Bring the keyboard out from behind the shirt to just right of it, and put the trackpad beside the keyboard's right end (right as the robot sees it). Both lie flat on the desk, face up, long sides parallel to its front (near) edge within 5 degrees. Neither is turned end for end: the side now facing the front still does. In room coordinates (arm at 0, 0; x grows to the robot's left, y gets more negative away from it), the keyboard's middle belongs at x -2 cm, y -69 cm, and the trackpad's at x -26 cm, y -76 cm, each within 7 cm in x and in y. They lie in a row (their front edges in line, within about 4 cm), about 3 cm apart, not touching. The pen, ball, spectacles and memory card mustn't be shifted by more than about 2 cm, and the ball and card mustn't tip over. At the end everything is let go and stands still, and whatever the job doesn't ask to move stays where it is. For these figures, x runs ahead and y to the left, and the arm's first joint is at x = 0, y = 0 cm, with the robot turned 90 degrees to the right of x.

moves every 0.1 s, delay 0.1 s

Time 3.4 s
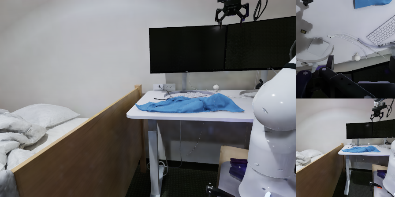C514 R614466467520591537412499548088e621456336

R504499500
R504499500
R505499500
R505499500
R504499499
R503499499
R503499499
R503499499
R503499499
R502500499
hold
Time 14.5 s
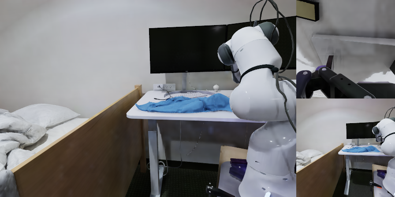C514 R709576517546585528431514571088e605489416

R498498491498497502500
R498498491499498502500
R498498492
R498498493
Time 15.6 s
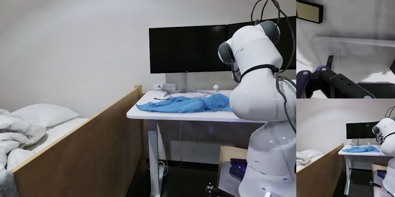C514 R709576516545585528430514570088e605488415

R499498497
R499498498
R500498499
R500498499
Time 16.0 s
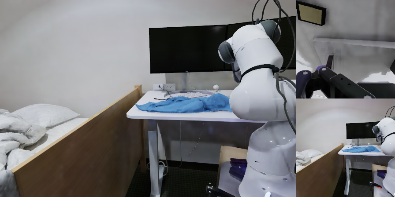C514 R709576515544585528429514569088e605487415

R500498499
R500498499
R500498499
R500498499
R500498499
R500498499
R500498500
R500498500
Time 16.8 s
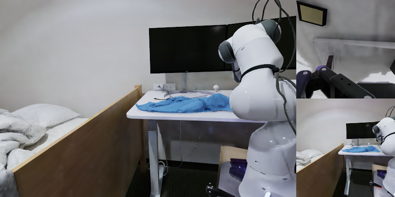C514 R709576515544585528429514569088e605487415

R500498501
R500498501
R498495506501501499500
R497493512502502497500
R503492521506505493500
R510492529509508488500
R518492536512511484500
R524495540513513481500
R526496544513513480500
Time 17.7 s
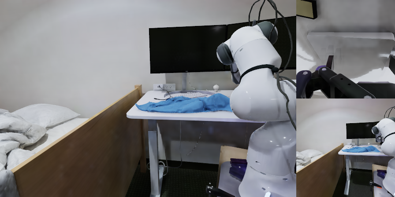C514 R711574518551581531434513574088e604490417

R526496547514513479500
R520496539511508483500
R513497531507504487500
R508497523505501490500
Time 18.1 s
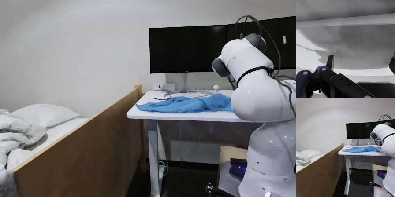C514 R718575524564570531445513583088e601501423

R500500500500500500500
R500500500
hold
R498500501
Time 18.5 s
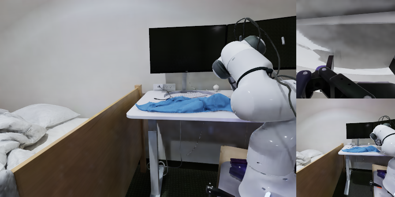C514 R719575524565569531446513583088e602503423

R497500503
R496500504
R495500504
R495500504
R494497506
R492494507
R491491509502501495500
R490488511504503491500
R492487514504503491500
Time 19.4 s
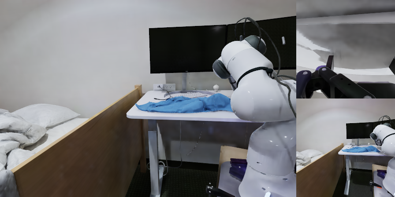C514 R719575523565569531447513584088e602503423

R495488518503502491500
R499492521503501493500
R504493522503501494500
R505494522502500494500
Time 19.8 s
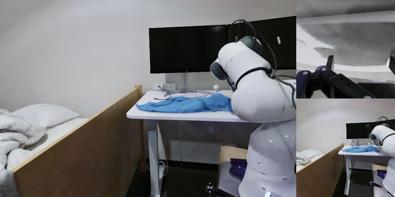C514 R719574524568567530449514585088e599504424

R505496523502500494500
R503498520502500495500
R502499519502500495500
R501499517502500496500
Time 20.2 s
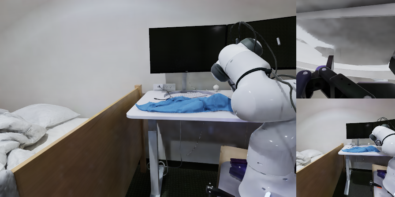C514 R721574525569566530450514585088e600505425

R500499517502500496500
R500499515502500496500
R501499515502500496500
R501499515502500496500
R501499515502500496500
R501499514502500496500
R500498515502500496500
